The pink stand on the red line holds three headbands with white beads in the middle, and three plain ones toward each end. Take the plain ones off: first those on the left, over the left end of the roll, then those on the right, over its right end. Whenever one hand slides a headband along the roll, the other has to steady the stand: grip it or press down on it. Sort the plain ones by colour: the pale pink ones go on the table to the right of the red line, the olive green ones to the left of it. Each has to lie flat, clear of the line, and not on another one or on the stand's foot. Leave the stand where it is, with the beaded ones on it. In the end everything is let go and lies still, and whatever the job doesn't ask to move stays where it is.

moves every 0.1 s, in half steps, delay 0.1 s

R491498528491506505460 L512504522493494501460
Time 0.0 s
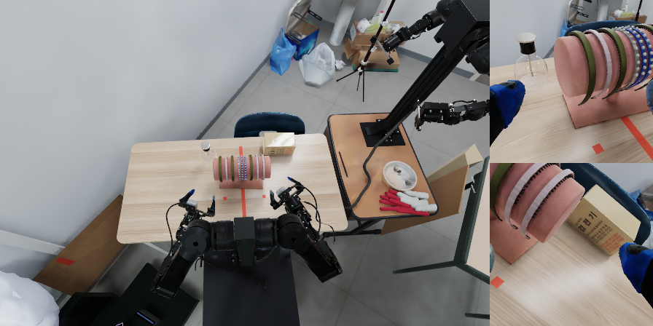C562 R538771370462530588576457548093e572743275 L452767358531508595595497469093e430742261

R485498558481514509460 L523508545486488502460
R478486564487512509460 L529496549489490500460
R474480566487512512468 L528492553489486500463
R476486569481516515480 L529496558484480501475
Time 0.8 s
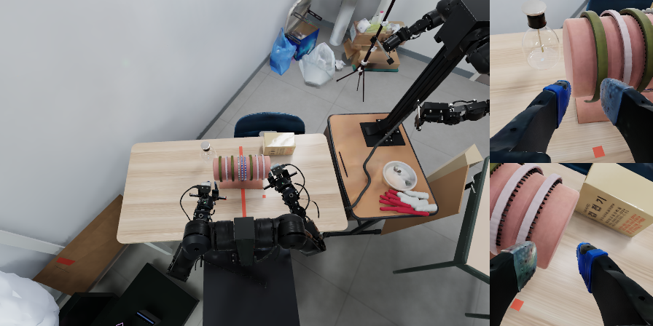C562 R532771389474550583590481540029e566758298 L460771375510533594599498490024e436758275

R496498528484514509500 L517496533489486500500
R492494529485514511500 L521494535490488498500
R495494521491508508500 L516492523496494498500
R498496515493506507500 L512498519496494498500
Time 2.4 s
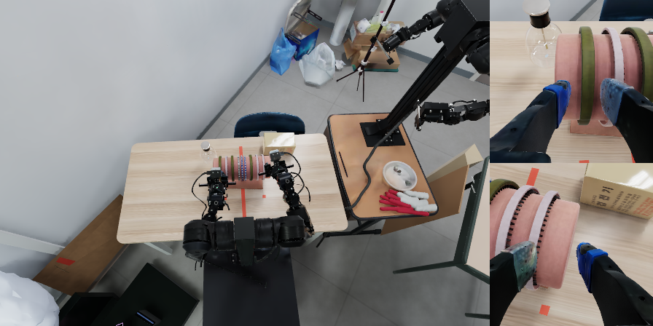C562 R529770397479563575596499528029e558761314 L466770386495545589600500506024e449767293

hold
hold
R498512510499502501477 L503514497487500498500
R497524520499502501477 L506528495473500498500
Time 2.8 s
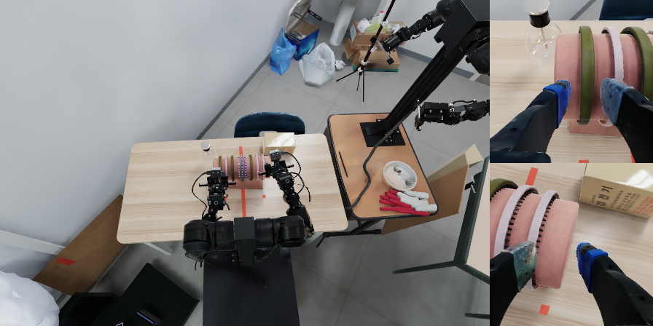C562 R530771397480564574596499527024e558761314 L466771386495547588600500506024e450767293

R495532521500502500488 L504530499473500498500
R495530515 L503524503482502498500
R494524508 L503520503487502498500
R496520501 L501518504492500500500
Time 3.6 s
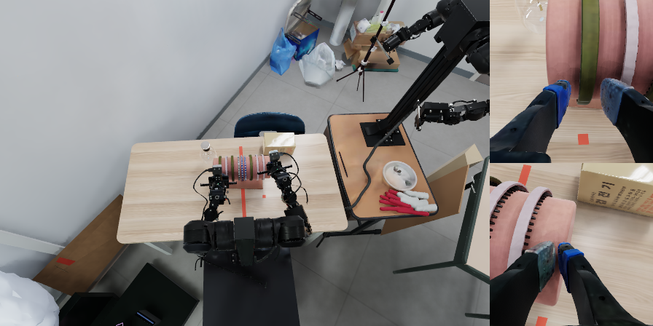C562 R529778401481563575597500525002e556761314 L467781386495564577600500506024e451767299

R497516494 L498506507
R499514493 L500502506
R497514491 L501502504
R497514491
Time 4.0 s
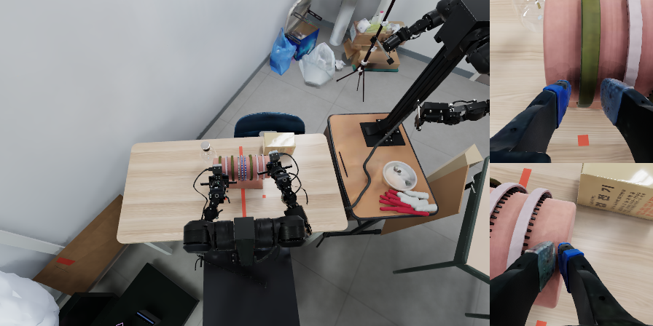C562 R529779401481562576597500525002e556762313 L467782387496565576600500506024e451767300

R497514491
R497514491 L501500501501500499477
R497514491 L501500501501500499476
R499514493 L500500500500500500489
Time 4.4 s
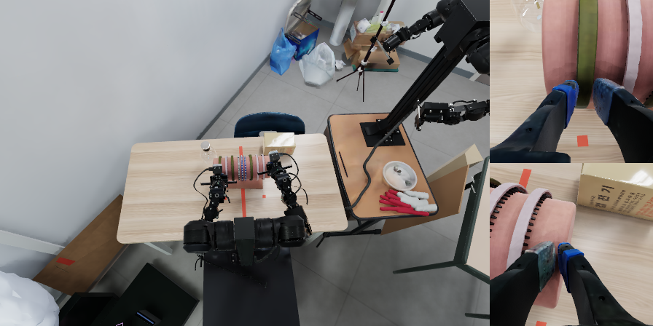C562 R529779401481562576597499525002e556762313 L467782387496565576600500506012e451767300

R499514493 L501500499500500500489
R499514493 L500500500500500500489
R499514493
R499514493
R499514493
R499514493
R499514493
R499514493 L472498496
R499514493 L445494494
R499512493 L420500493501498507490
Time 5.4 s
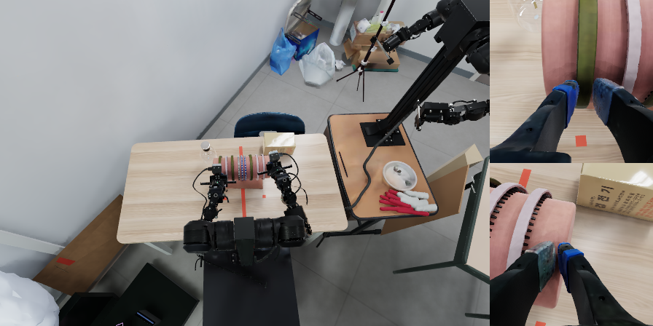C562 R529778401481561577597499525002e556762313 L466782387498565576600498505012e450767299

R499512493 L414506493501500513490
R499514493 L432508492500500511490
R499512493 L444516492498504524490
R499512493 L454526491497508535490
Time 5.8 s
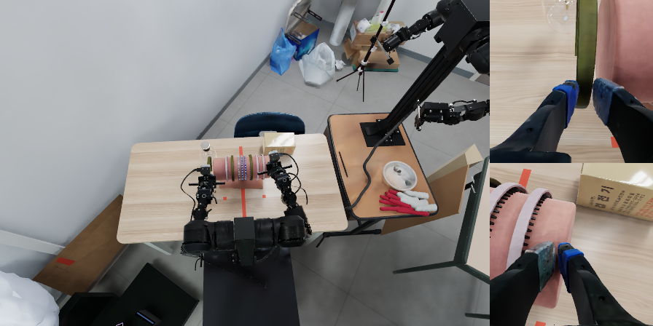C562 R529779401481561577597499525002e556762313 L452782387494564577600504504012e443766296

R499512493 L455534490499510542490
R499512493 L464540487499512542490
R499512493 L465540486500512541490
R499512493 L467538485500512541490
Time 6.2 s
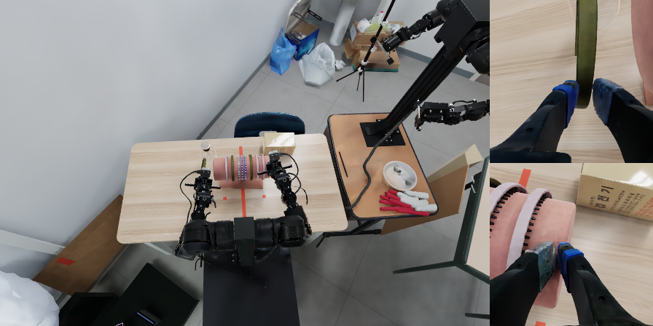C562 R529779401481561577597499525002e556762313 L445787386482559578595530499012e438764293

R499512493 L465540483503510541490
R499512493 L465540483506512541490
R499512493 L464542482504512540490
R499512493 L462540480503512541490
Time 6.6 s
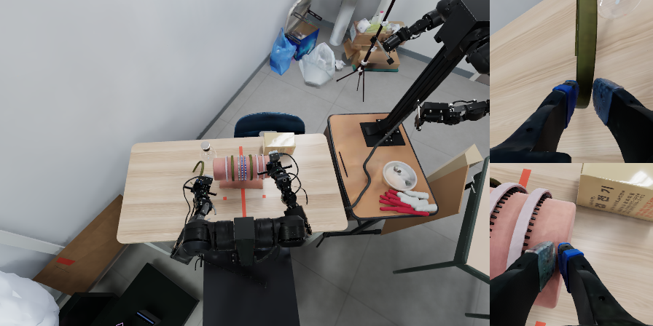C562 R529779401481561577597499525002e556762313 L439793384473550583583555494012e435762290

R499512493 L464538482503512541490
R499512493 L465538483500512541490
R499512493 L469536488497510541490
R499512493 L471532492496510542490
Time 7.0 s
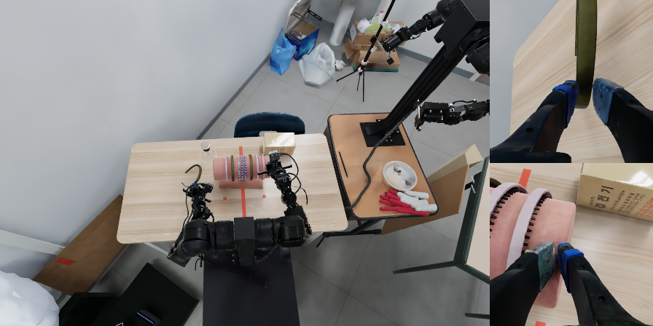C562 R529779401481561577597499525002e556762313 L432800381467540586564576490012e433761289

R499512493 L476528498490508539490
R499512493 L477522505487506539490
R499512493 L481518509485504539490
R499512493 L487520509482502536490
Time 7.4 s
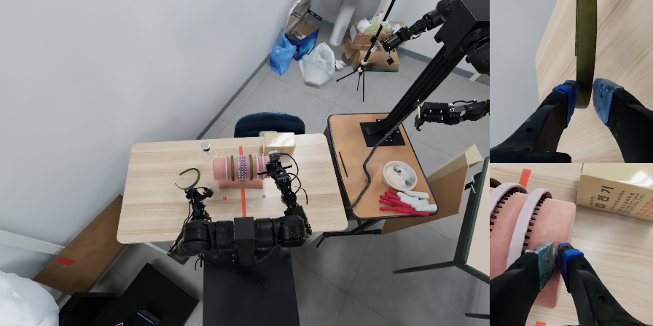C562 R529779401481561577597499525002e556762313 L428806380461536585541589481012e433761291

R499512493 L491518511483500529490
R499512493 L497518511488500519490
R499512493 L501514510492500515490
R499512493 L501508507495500510490
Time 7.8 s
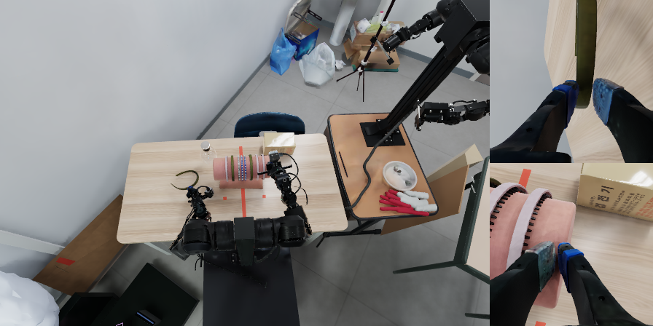C562 R529779401481561577597499525002e556762313 L425810381454537581523593471012e434762295

R499512493 L503508506
R499512493 L501510504498500504490
R499512493 L503508503
R499512493 L504506504
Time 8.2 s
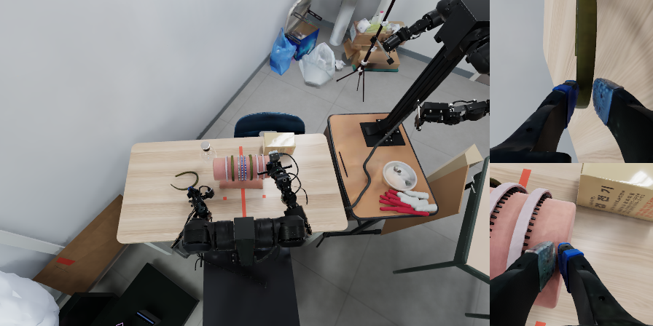C562 R529779401481561577597499525002e556762313 L425813381452538579520592468012e436763297

R499512493 L501506504
R499512493 L501504504501502501540
R499512493 L504504502500502500540
R499512493 L504502502500502500540
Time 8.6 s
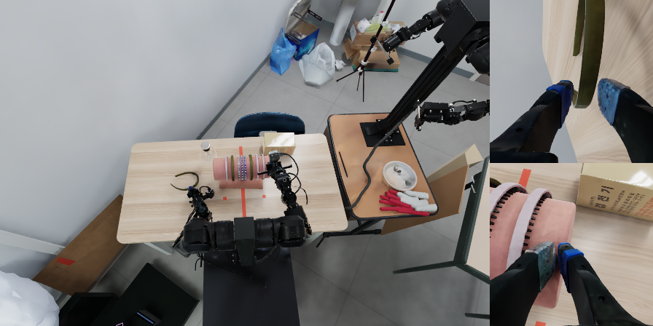C562 R529779401481561577597499525002e556762313 L425814382452538579520593468030e436763298

R499512493 L503500503500502500530
R499512493 L503500503500502500516
R499512493 L503498503500500500507
R499512493
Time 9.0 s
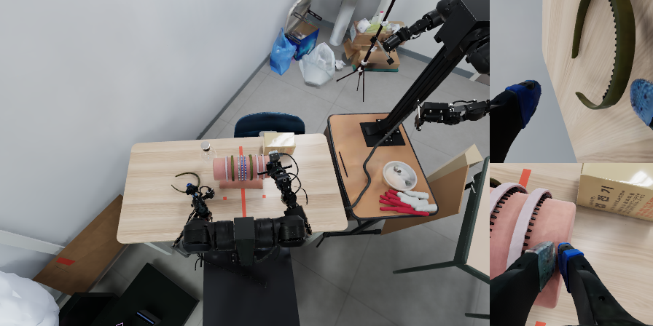C562 R529779401481561577597499525002e556762313 L425814382452538579519593468069e436763298

R499512493
R499512493
R499512493
R499512493 L522492480503496489500
R499512493 L544486462504494477500
R499512493 L542490463502496479500
R499512493496500501505 L532494473501492475500
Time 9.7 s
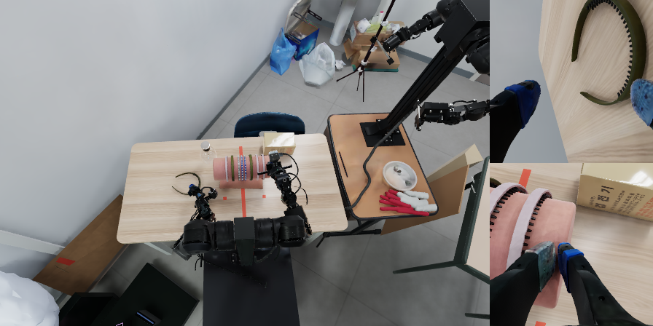C562 R529779401481561577597499525002e556762313 L431812379454540580528591471070e437763295

R499512493496500501505 L530490485501488466500
R499512493 L537482496504488461460
R499512493 L540480499504488461460
R499512493 L544476497503486459467
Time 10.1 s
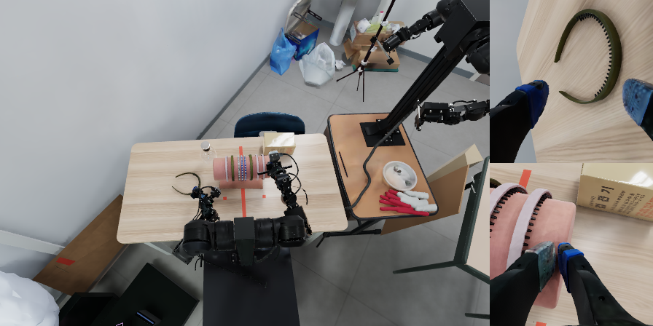C562 R529779401481561577597499525002e556762313 L438809377459548577550583475047e438763291

R499512493 L545472496503486459486
R499512493 L551464493506488459495
R499512493 L553460489504488461500
R499512493 L554462488504488461500
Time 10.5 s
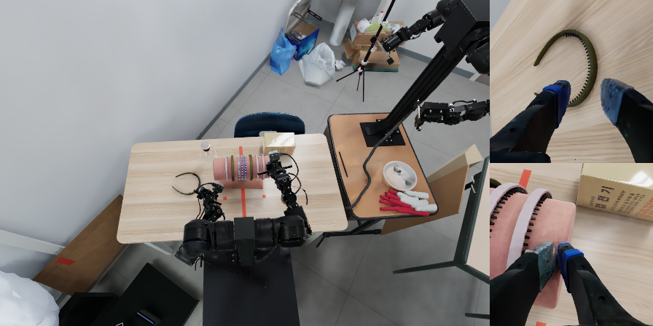C562 R529779401481561577597499525002e556762313 L447803377467556575573566483024e441764289

R499512493 L553462489504488458500
R499512493 L546468490504486458500
R499512493 L540470493504486461500
R499512493 L537474493504486461500
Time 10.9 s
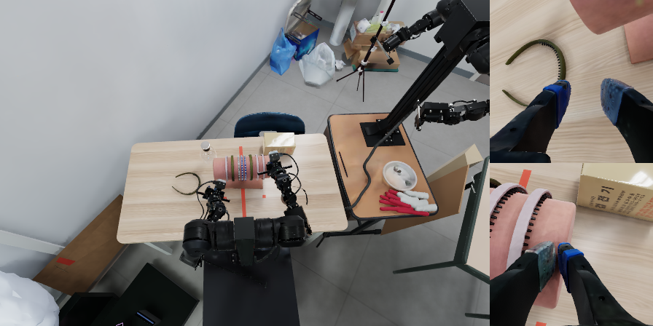C562 R529779401481561577597499525002e556762313 L457796376478562575589544490024e445765287

R499512493 L537474496504486458500
R499512493 L540470499504486458500
R499512493 L542466501504486461500
R499512493 L556446513504488463500
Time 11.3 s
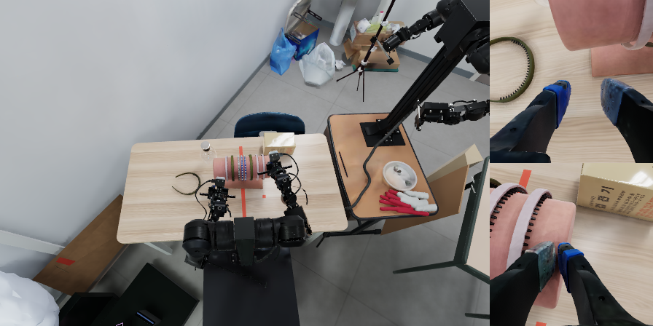C562 R529779401481561577597499525002e556762313 L465790375489565575598518499024e451766287

R500512492 L567430525503490468500
R499512493 L547442524506494480500
R499512493 L521470513506498492500e501502521
R499512493 L500494503e487500507
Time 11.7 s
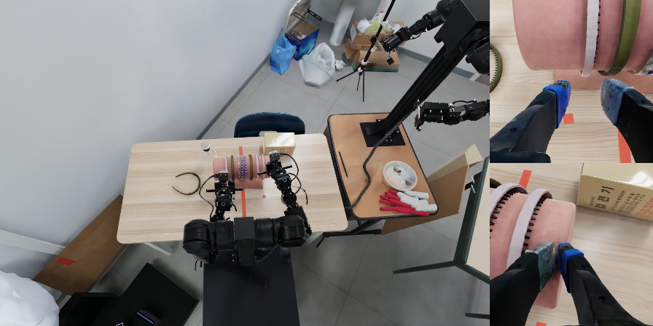C562 R529779401481561577597499525002e556762313 L475781378496565576600500506024e459768292

R499512493
R499512493 L497500500
R499512493 L496502498
R499512493
R499512493
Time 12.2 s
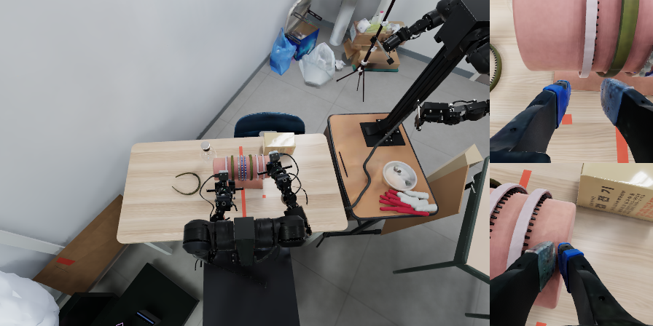C562 R529779401481561577597499525002e556762313 L475780378496565576600500506024e458768292

R499512493
R499512493
R499512493 L501500518
R499512493 L502500531
R499512493 L502498534
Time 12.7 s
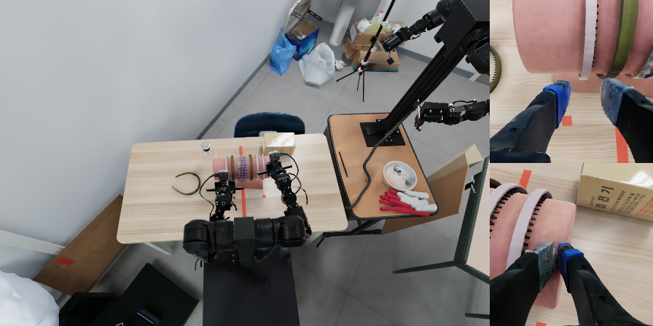C562 R529779401481561577597499525002e556762313 L475780380496565576600500505024e457768294

R499512493 L500500530e488500534
R499512493 L503504524e485498528
R499512493 L498504521
R499512493 L498504518
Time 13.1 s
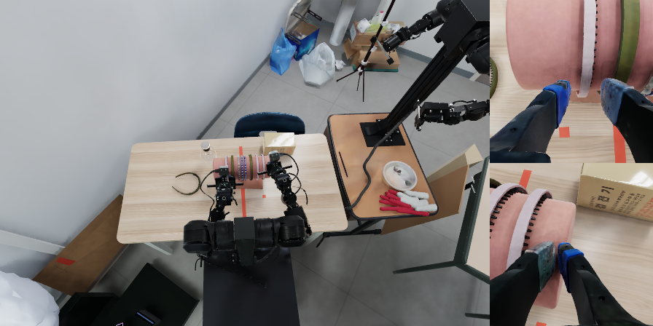C562 R529779401481561577597499525002e556762313 L475781385496565576600499506024e456768299

R499512493 L499504517
R499512493 L501504516
R499512493 L500504511
R499512493 L500504508
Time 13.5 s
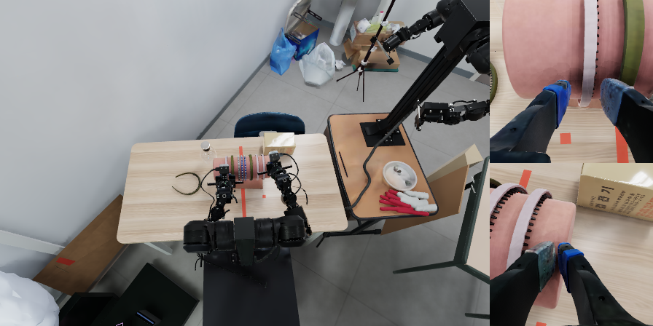C562 R529779401481561577597499525002e556762313 L475782387496565576600500506024e456768301

R499512493 L500502506
R499512493 L498500504e490498507
R499512493 L500498503500500500476e490498507
R499512493 L500498503501500501476
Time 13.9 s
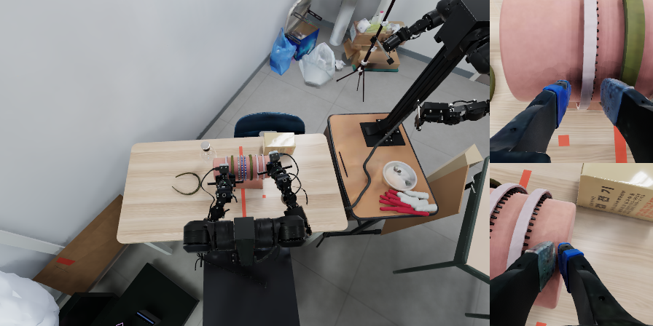C562 R529779401481561577597499525002e556762313 L475782388496565576600499506018e456768302

R499512493 L503500503501500501489
R499512493 L503502500500500500493
R499512493 L501502499500500500493
R499512493 L501502499500500500493
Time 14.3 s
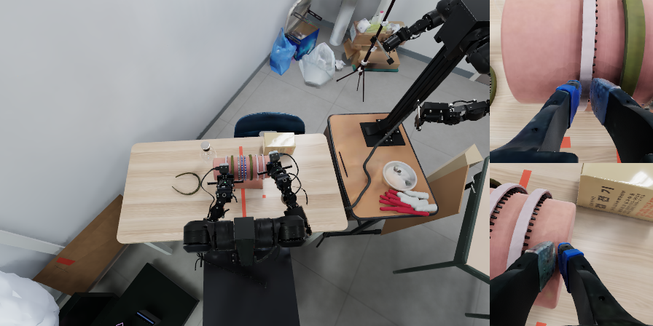C562 R529779401481561577597499525002e556762313 L475782388496564576600499506008e455768302

R499512493
R499512493
R499512493
R499512493
R499512493 L473498498
R499512493 L446496495
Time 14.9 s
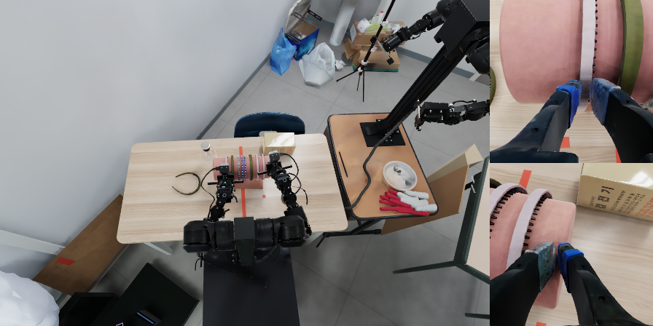C562 R529779401481561577597499525002e556762313 L475782388497564577600499505008e454768302

R499512493 L418498494
R499512493 L412498494
R499512493 L428500493
R499512493 L436504475499494499493
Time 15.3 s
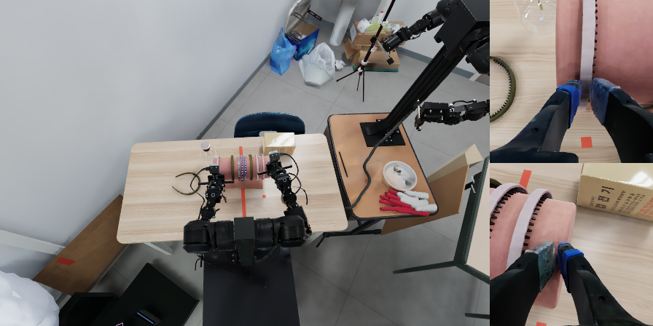C562 R529778401481561577597499525002e556762313 L463781388497565576600498505008e448767299

R499512493 L441508457496492490493
R499512493 L449510457496492493493
R500512492 L471512445495492491493
R499512493 L491512432495490483493
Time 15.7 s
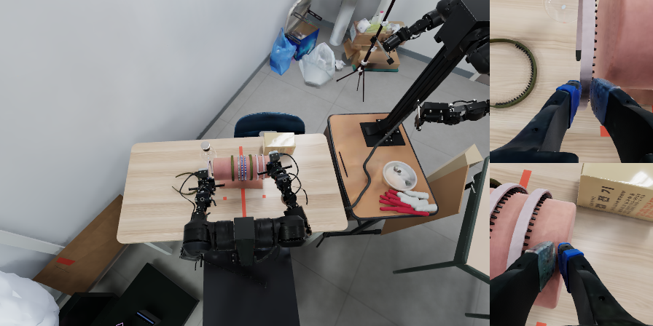C562 R529779401481561577597499525002e556762313 L453783381497566575599493510008e443765291

R499512493 L496516419494488479493
R500512492 L495514445495492486493
R500512492 L500516445495492486493
R499512493 L509514437496490479493
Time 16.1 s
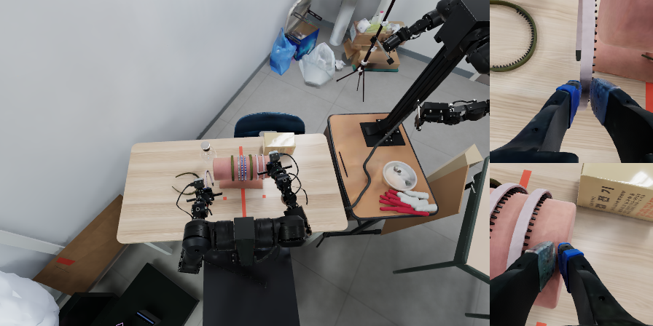C562 R529779401481561577597499525002e556762313 L452785370500568573597483516008e444762278

R499512493 L512518425492490474493
R499512493 L520522424492492471493
R500512492 L527520426495494472493
R499512493 L525520436495494474493
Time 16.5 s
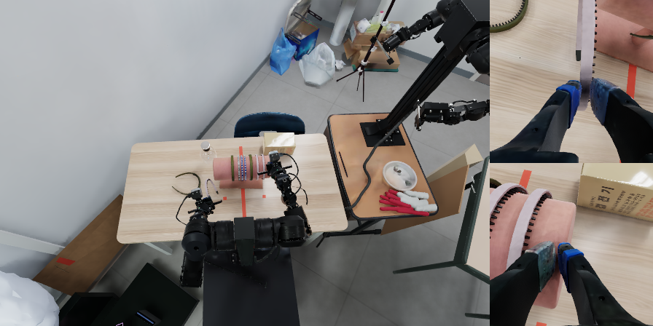C562 R529779401481561577597499525002e556762313 L455788358508569572592466522008e448757266

R499512493 L537520449497500473493
R499512493 L554520461500504467493
R500512492 L542516472498504477493
R500512492 L547520486496506479493e494494497
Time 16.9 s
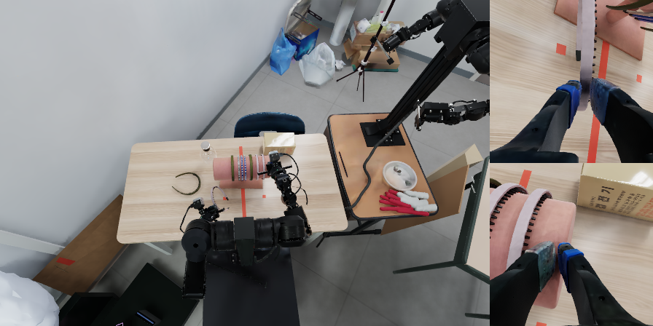C562 R529779401481561577597499525002e556762313 L463790349522566572584449520008e453751258

R499512493 L564516501502510473493e490506507
R499512493 L561516501502512476493
R500512492 L558512509502510479493
R500512492 L566514515502510476493
